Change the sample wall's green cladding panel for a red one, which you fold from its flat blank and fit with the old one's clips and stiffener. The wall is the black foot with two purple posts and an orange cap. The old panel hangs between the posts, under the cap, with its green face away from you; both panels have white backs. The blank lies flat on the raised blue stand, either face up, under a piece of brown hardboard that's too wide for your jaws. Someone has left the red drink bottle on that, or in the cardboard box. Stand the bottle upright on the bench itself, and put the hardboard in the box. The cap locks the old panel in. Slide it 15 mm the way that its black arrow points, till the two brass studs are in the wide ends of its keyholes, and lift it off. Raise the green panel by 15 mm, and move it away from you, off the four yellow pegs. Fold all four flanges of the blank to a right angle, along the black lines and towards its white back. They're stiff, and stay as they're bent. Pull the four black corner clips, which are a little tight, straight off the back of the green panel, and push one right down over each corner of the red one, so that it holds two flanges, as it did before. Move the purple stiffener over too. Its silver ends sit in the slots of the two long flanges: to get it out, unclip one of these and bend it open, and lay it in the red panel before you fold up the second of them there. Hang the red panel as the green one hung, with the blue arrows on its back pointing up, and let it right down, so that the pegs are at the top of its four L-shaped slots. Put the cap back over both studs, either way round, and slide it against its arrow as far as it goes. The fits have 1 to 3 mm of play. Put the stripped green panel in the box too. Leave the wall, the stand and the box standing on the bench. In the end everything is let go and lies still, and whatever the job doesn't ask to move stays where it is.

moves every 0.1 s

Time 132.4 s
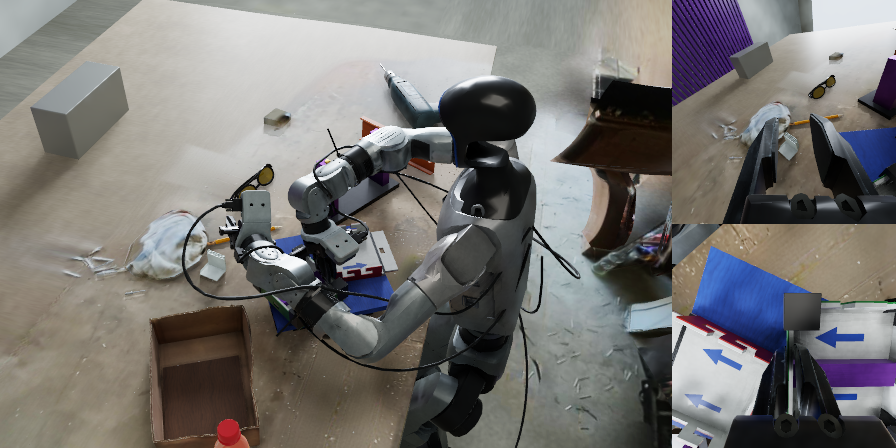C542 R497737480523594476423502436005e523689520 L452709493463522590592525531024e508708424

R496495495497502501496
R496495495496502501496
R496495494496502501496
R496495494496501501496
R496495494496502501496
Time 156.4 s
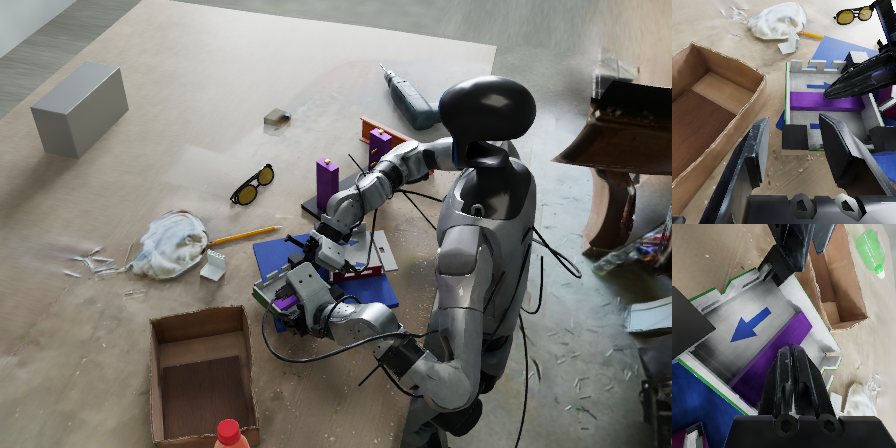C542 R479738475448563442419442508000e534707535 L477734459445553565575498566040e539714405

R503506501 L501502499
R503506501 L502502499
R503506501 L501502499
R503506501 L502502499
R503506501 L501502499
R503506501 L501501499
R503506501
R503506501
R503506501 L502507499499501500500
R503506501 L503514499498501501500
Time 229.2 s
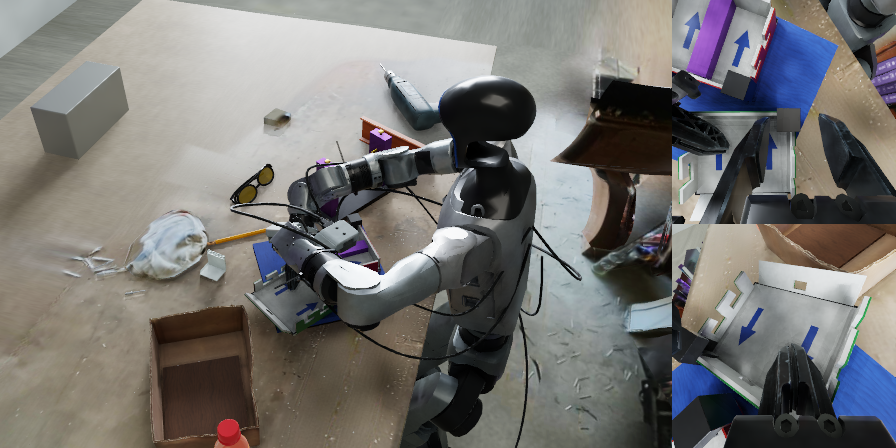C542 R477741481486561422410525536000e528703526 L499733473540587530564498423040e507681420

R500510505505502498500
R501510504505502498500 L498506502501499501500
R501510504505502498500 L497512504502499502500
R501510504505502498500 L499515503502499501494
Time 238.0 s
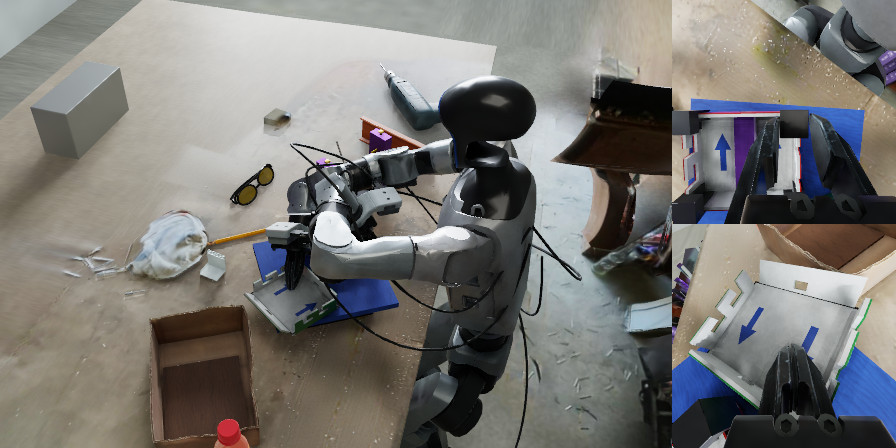C542 R477741480486561422410524536000e528703525 L517735499545588515534499406023e497683445

R502510505504502497500 L496515500
R502510505504502497500 L496513498499499502490
R502510505504502497500 L495514498499499503490
R502510505504502497500 L495510498499499503490
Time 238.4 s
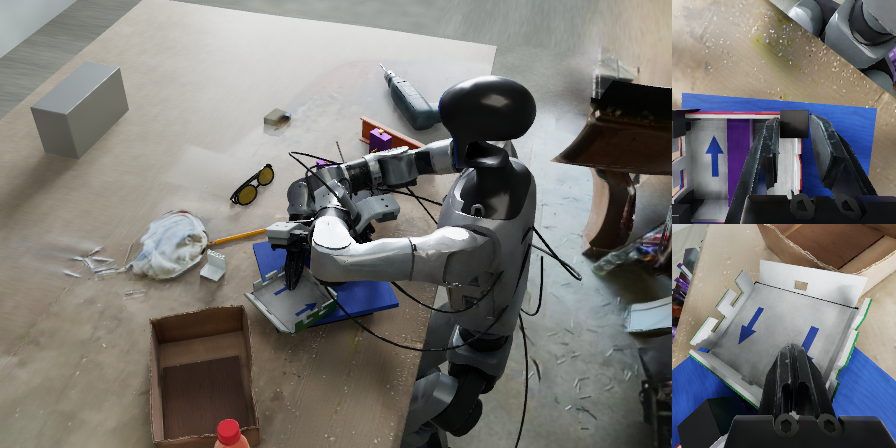C542 R477741480486561422410524536000e528703525 L517739499543589516534500406023e497685445

R502510505504502497500 L497507498
R502510505505502497500 L497506498
R502510505505502497500 L497506498
R502510505504502497500 L497505498
R501510505504503497500 L497505498
R502510505504503497500 L497506498
R502510505504502497500 L497506498
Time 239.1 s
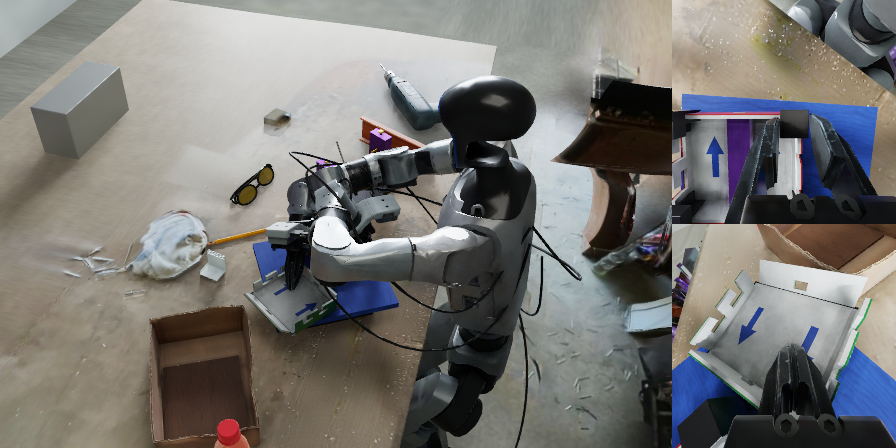C542 R477741480486562423410524536000e528703525 L517739499543589516533500406023e497685445

R502510505504502497500 L497504499
R501510505504502497500 L496502500
R502510505504502497500 L496502499
R502510505504502497500 L496502500
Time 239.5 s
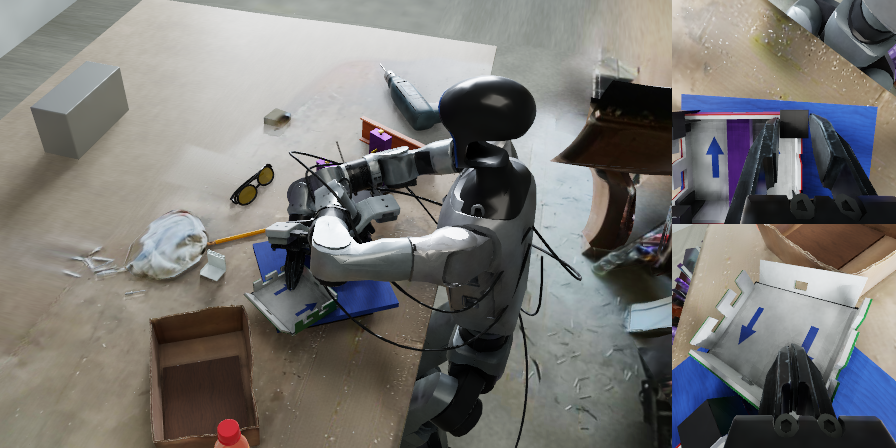C542 R477741480486561422410524536000e528703526 L517739499543589515533500406023e497685445

R501497503503502498500 L496502500499499501514
R501485502502503498500 L496502499499499501514
R507475505504499499514 L499489495501499501512
R511464502504494501507 L504476491503500500500
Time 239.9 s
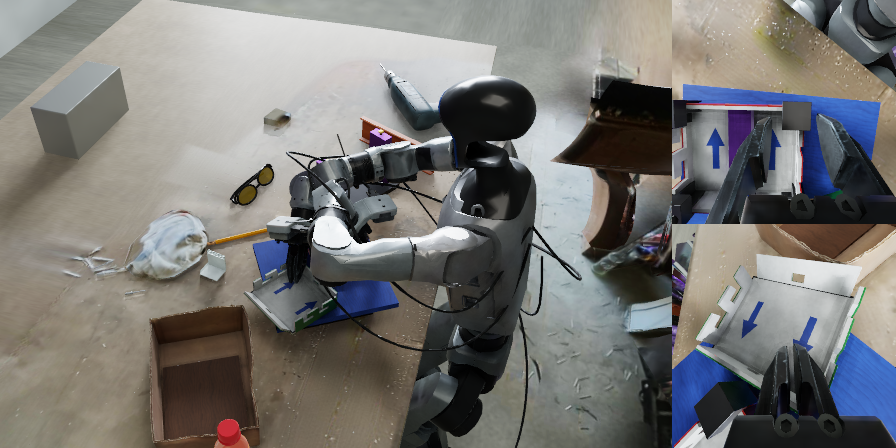C542 R478739484486566427411524539005e529701529 L514737498541590517536501407036e498684442

R519463504508486504506 L508473475510500500500
R527468506511481505500 L514479462515500499500
R533477512515479505511 L508483453517500499500
R534481514517478506510 L504483455517503499500
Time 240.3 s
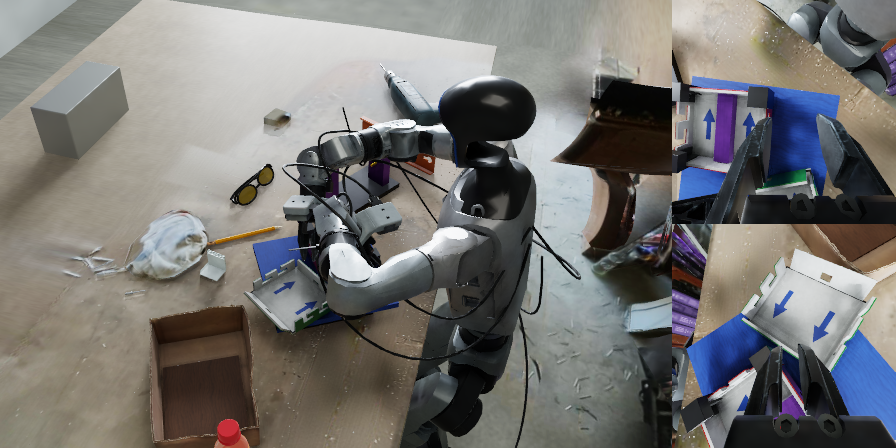C542 R487730489496576435404516524014e530693537 L515730485540586533541515410036e505681424

R536485517520475507512 L489482459515503500500
R539488520521473508508 L479482462514503501500
R541494520522473508505 L461485474509499503500
R539499522521474508500 L448487482505495505500
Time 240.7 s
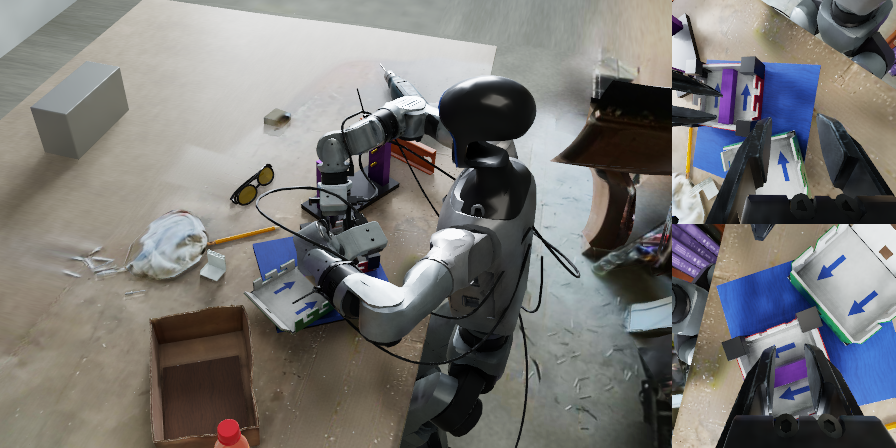C542 R501727497506590456400505497024e534686543 L504725473536582544541528413036e514681414

R533503517518477507500 L444494503498490508500
R527504514515480507500 L444501516494485511500
R520505511512484506500 L453509527489484513500e476507525
R516505510511487505500 L459512529488483513500e478507528
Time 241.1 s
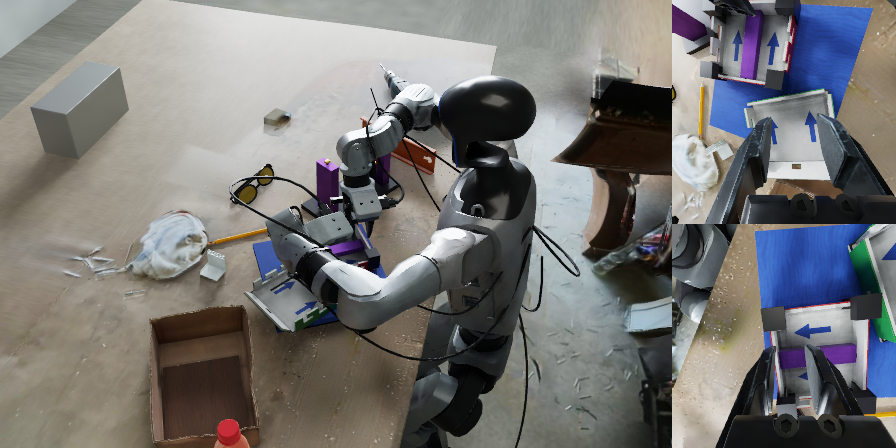C542 R512730502509596474403503475024e538682547 L487726479520589541549527417036e507682421

R512505508509489505500 L469510530489485513500
R510505507508490504500 L474508526490486512500
R504502505505494504500 L482507520492489509500
R499499501502497503500 L487508514493492507500
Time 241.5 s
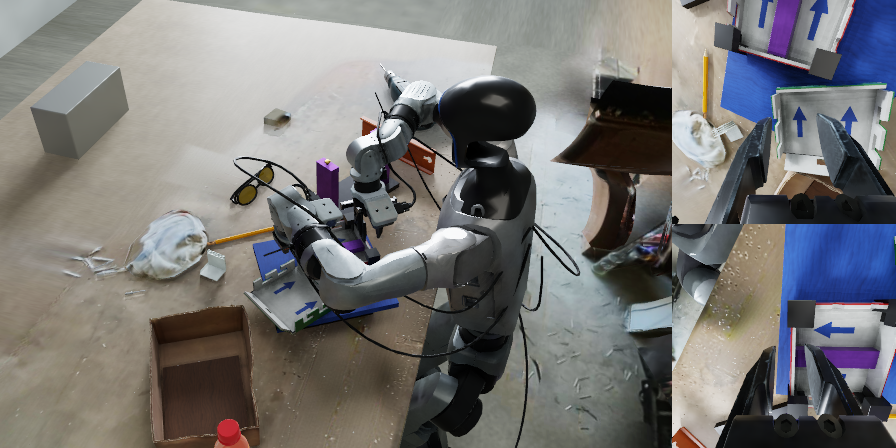C542 R516733504510598483406503466024e539682548 L480729488504595532557524421036e501683430

R496497500 L492504507496495504500
R495496499 L495501502498497503500
R495496499 L497499499
R496496499 L499498500
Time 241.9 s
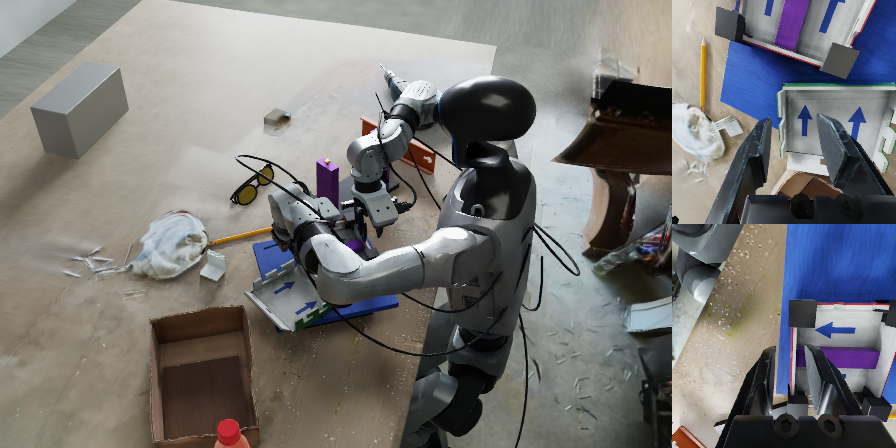C542 R516733505510598483406503465024e539682548 L478731489501595530559524423036e500683433

R496496499 L500498500
R495497499
R495496499
R495496499 L499498500
R496496499 L499498500
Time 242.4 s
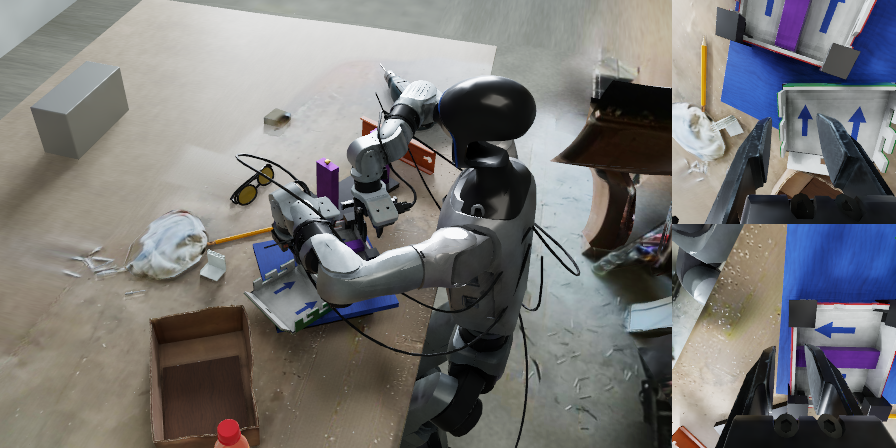C542 R516733505509598483406503465024e539682548 L478730489500595530559524423036e500683433

R496496499
R496497499
R495496499
R495496499
R495496499
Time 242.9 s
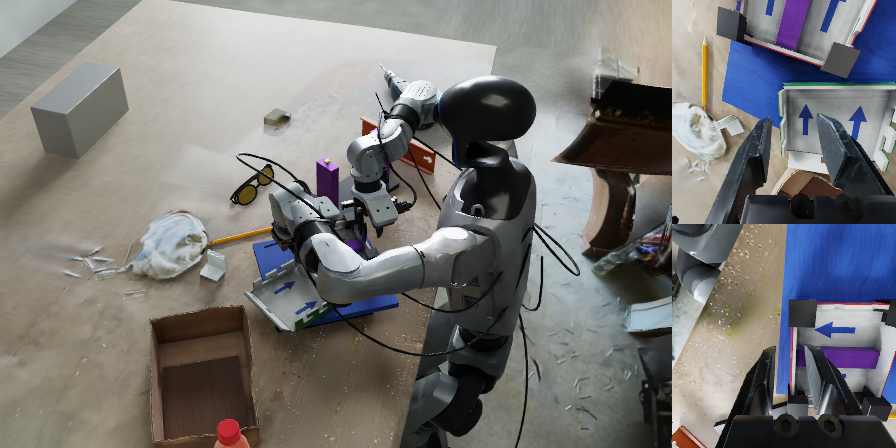C542 R516733505509598483406503465024e539682548 L478730489500595530559524423036e500683433

R496497499
R496496499
R496497499
R496497499
R496497499
R497497499
R497497499
R497497499
R496497499
R496497499
R497498499
R498498499
R495505499500500503500
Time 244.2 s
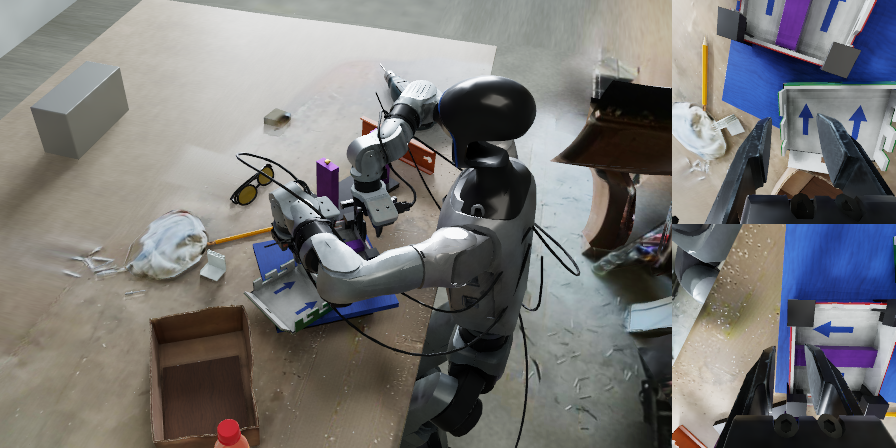C542 R516733504508598483406502465024e539682548 L478730489500595530559524423036e500683433

R493512500500501505500
R495517499500501504494
R498518498500500502494
R499516497
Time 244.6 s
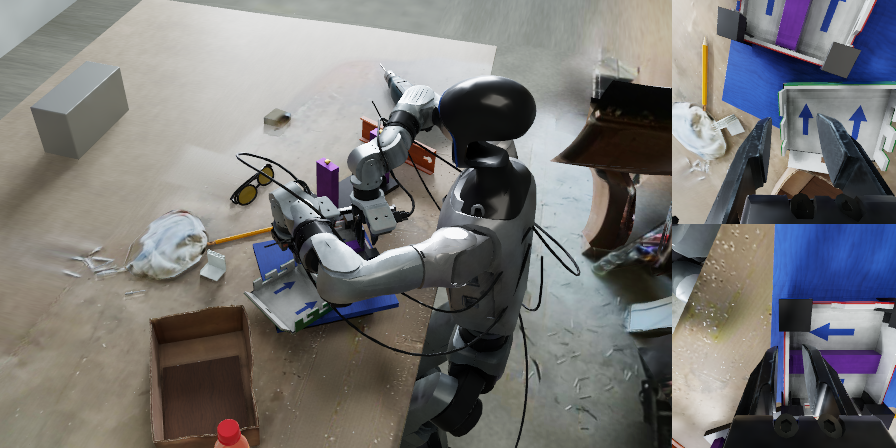C542 R515738504505598483406498465019e539684548 L478730489500595530559524423036e500683433

R499515498
R499509499
R499504499
hold
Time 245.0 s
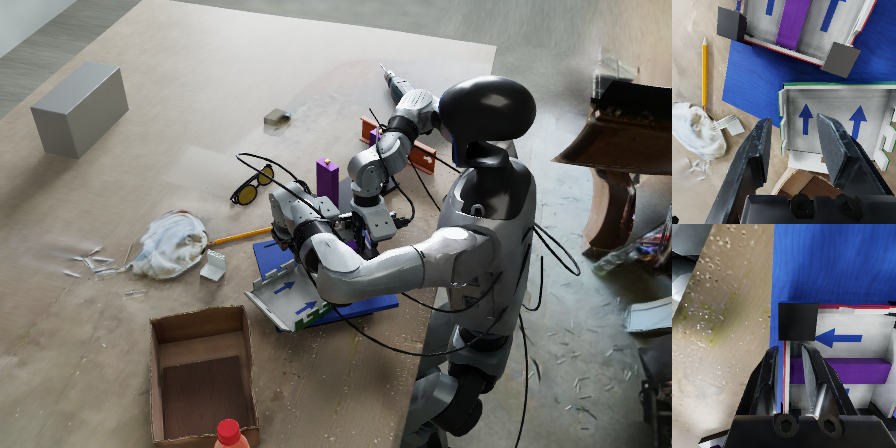C542 R515741504505598483406498465019e538686547 L478730489500595530559524423036e500683433

hold
R500501499500501500482
R500501500500501500482
R499501500500501500493
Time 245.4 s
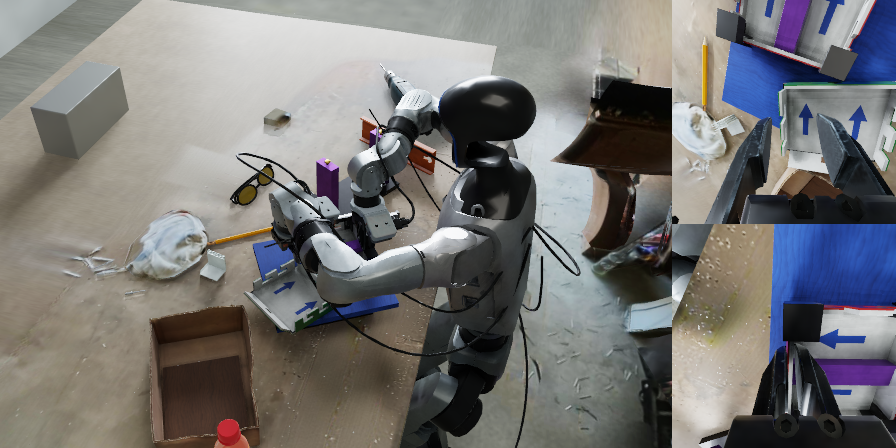C542 R515741504505598483406499465005e538686547 L478730489500595530559524423036e500683433

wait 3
R499492500
R500484500
R500480499
R498479498
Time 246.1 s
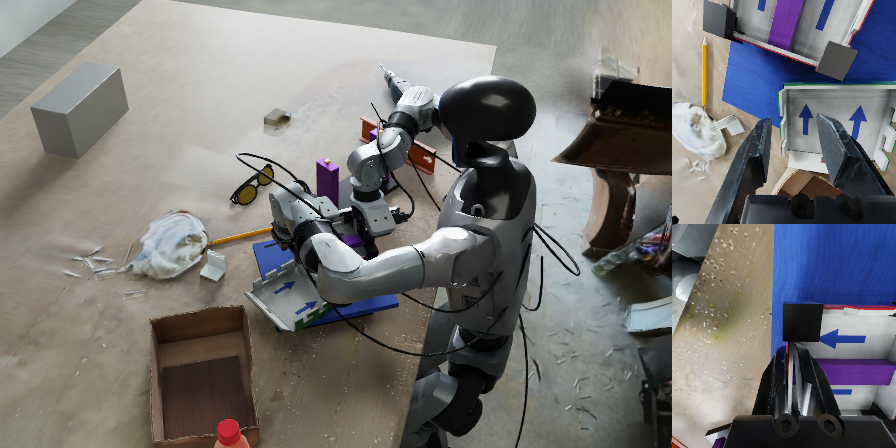C542 R515737504505599484406499466005e538684548 L478730489500595530559524423036e500683433

R499487498
R499492499
R499495498
R498495498
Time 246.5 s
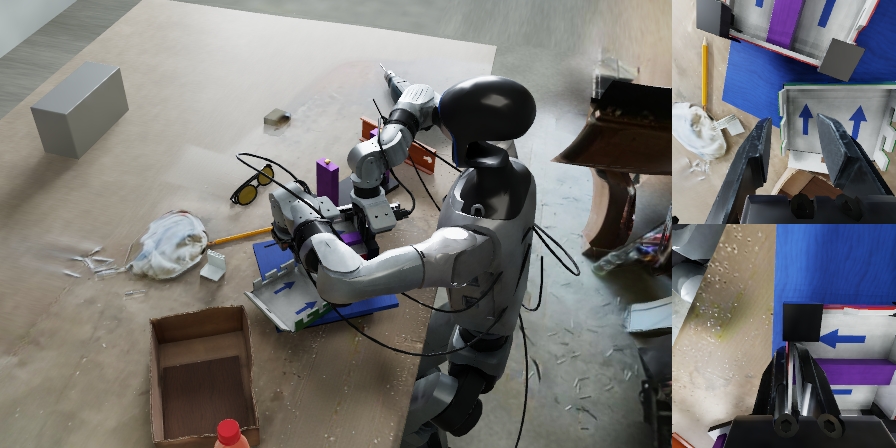C542 R515735504505598484406499466005e539683548 L478730489500595530559524423036e500683432

R498495498
R498495498
R498496498
R498496499
R498496499
R498496498
R498496498
R498496498
R499496498
R499496498
R499496499
R498497499
R498497499
R498497499
R499497499
R499497499
R499497499
R499497499
R499497499
R498497499
R498497499
R499483503492507503496 L504497500506501494500
R500468507484515505496 L508493500511502489500
R498456512476522507496 L510489504514501485500
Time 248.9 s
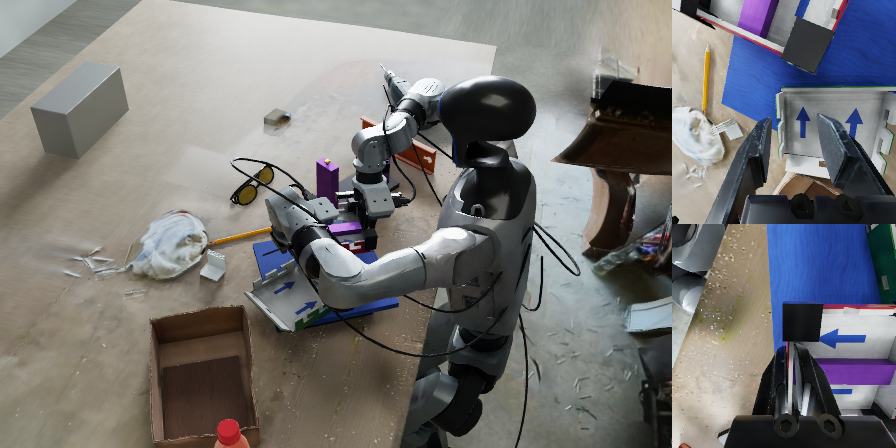C542 R514731506501597476403495476005e543682551 L479730489504594534559525423036e501684431

R497452509473522508496 L511487508514501486500
R490453513472523509496 L511487511513500487500
R483454514471522510496 L512487513512500489500
R475458519471523510496 L511488516510499490500
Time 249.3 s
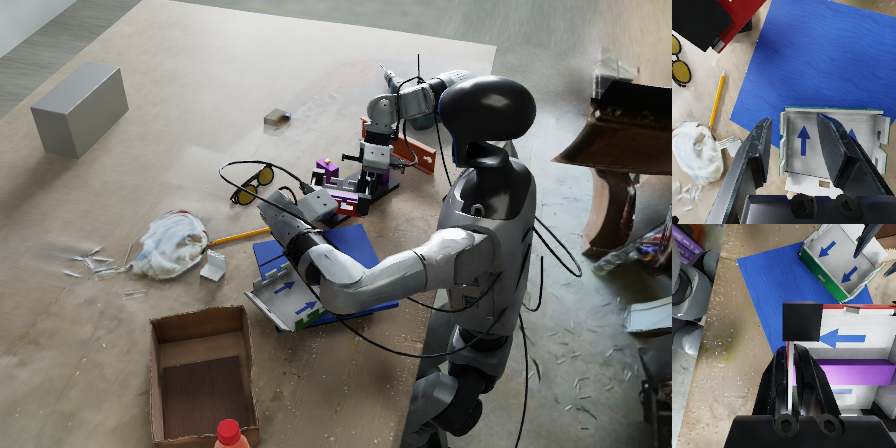C542 R512716514480583448402485513005e561681558 L483726492519586548563527427036e501685430

R470458522471524511496 L512488518509498492500
R467460524471524512496 L511489519508497492500
R466462527472525512496 L511490520507496493500
R464464529472526512496e507515502 L511490522507497493500
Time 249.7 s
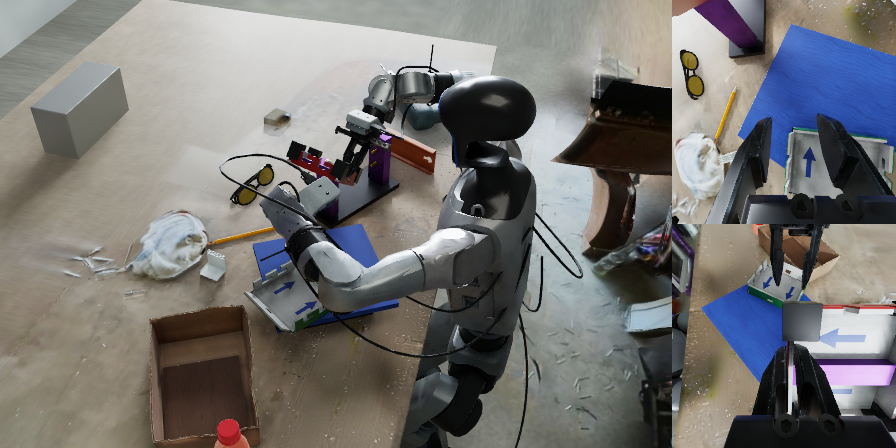C542 R501706523454560434413486548005e567684559 L486723498523580555567528431036e500685431

R464465531472526512496e503517501 L511490522506497494500
R466468532472526512496 L510490522506497494500
R468468534473526513496 L510490523505497495500
R471471532472526513496 L510492522505497494500
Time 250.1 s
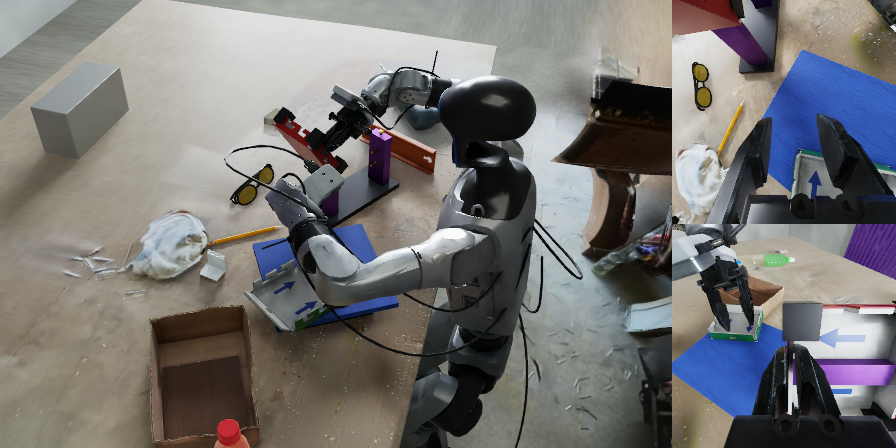C542 R490699535428533439435498576005e568690560 L489720506525576560571528435036e499686435

R473471532472526514496 L509492522504498494500
R477472533472526514496 L509494521504498493500
R480472531473525515496 L508494521504497493500
R484473532473526515496 L506495519504496492500
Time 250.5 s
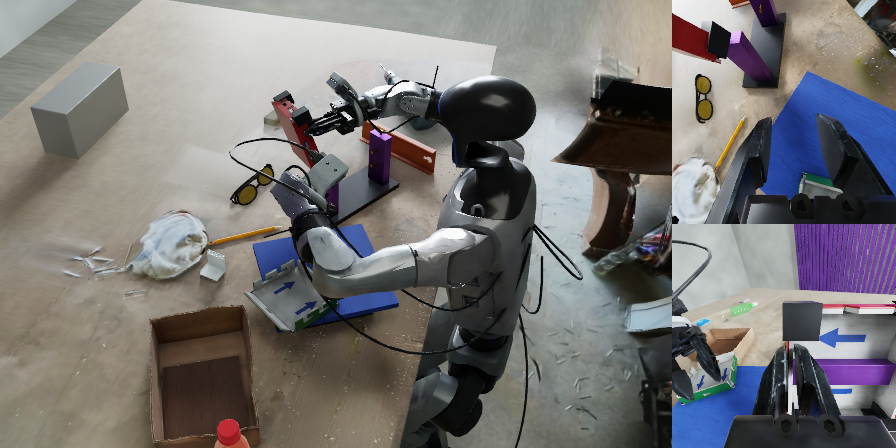C542 R481696547409508460462520590005e569698559 L492719513529572564574525438036e498687439

R487473532473526515496 L506496518504497492500e497510513
R492473531474526516496 L505496517504498491500e498511513
R496474528474525516496e497531488 L504497517504498491500
R502476528474525516496e497532486 L502499515504498491500
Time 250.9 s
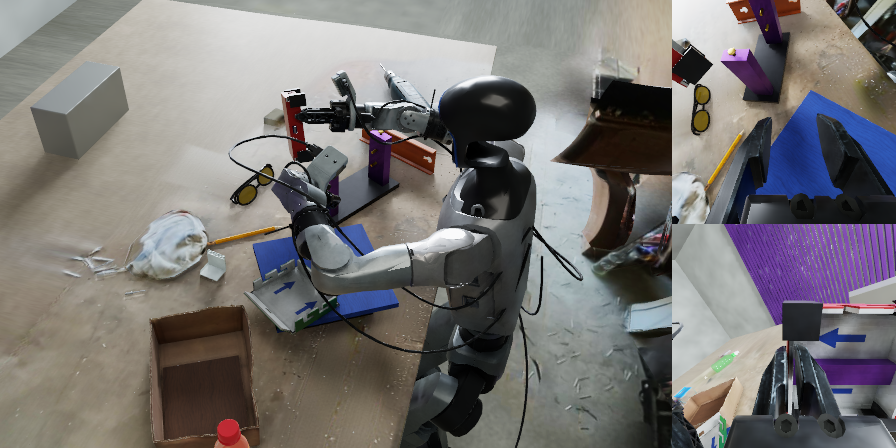C542 R478693557401488493488546588005e568708555 L495719519534566567577520440036e497690444

R505478528474525516496 L504501514504498490500
R511478529475526515496 L504501513504499488500
R513480526475525515496 L505500513504499488500
R518483523476524515496 L505501512504500487500
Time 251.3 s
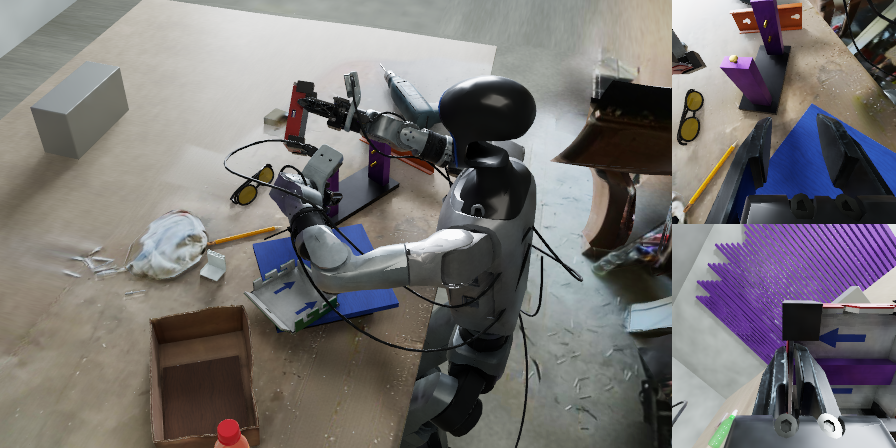C542 R480691567407479530506572569005e566718549 L496720523541560569580513442036e497693448

R521485523476525515496 L505502510504500486500
R527486521476525515496 L504503510505501484500
R530488520475525515496 L505504510505501483500
R534485518476524516496 L503503508505500484500
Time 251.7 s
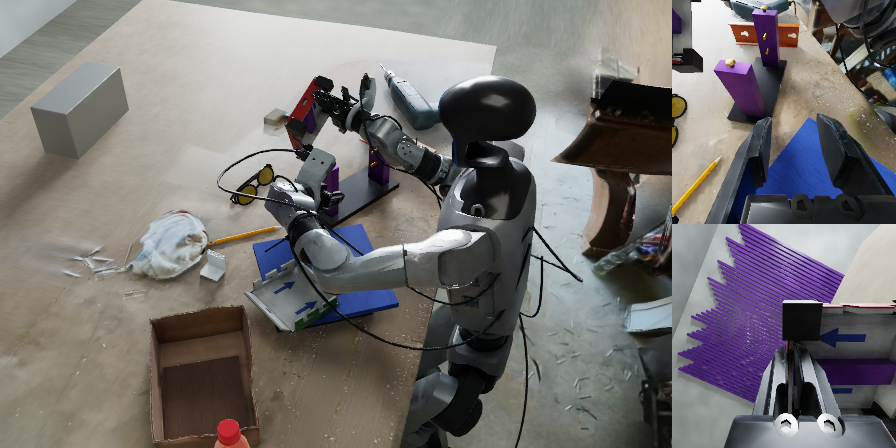C542 R489692576425485564513592537005e560724541 L498723527550549571581501442036e497698451

R536486517476524516496 L503502507505500486500
R534487514480521514496e478504481 L502500504504500489500
R529489510484518512496e480501483 L503500504503501491500
R522490505490512509496 L502499502502501493500
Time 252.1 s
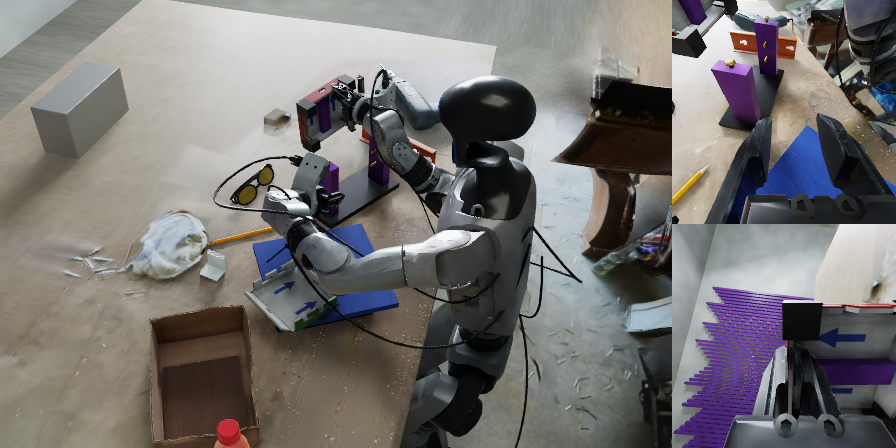C542 R499692582446498584506600506005e554726534 L498724528555541573581493442036e498701454

R519488503494509508496 L503499502502501495500
R513489499498505506496 L502498501502501496500
R509488497500503505496 L503498501502501496500
R506488496502501504496 L503498501501501497500
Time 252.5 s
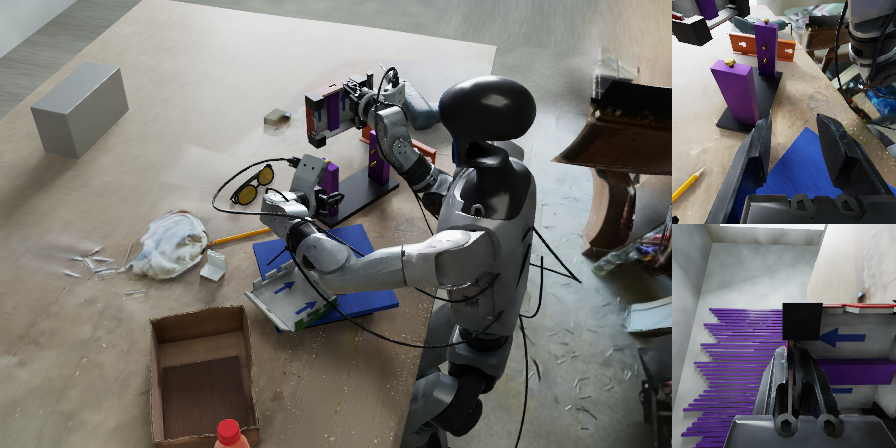C542 R504692584453503588503600498005e552726533 L498725528557539573581491442036e499701455

R503488494502500504496 L503498501
R501488494503499504496 L504498501
R499489493504499503496 L504498501
R498503493504499503496 L503498501
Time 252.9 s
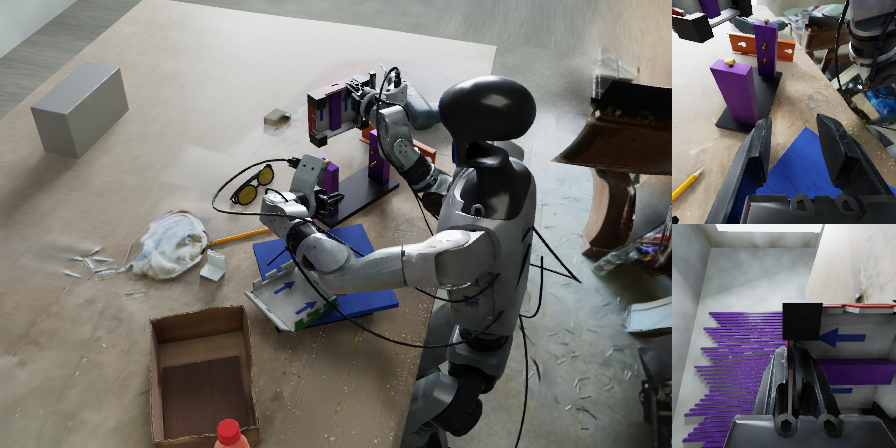C542 R506693584455504589501600496005e553727532 L498725528557539573581491442036e499701455

R497518493504498503496 L503498501
R497531494504498502496 L503498501
R495531493505497502496 L503498501
R494531492505497503496 L503498501
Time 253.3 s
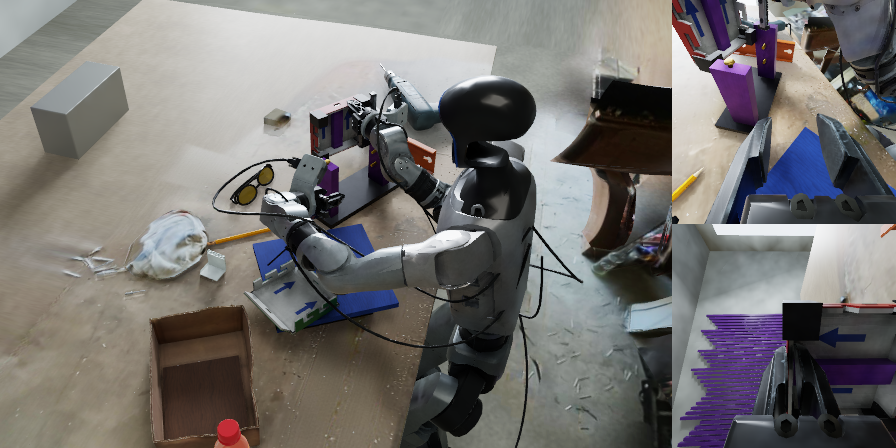C542 R507707584456504590501600496005e558731527 L498725528557538573581491442036e499701455

R494530493505497503496 L503498501
R494527493504497503496 L503498501
R494524493504497503496e506505483 L503498501
R494517493504497503496e503504485 L503498501
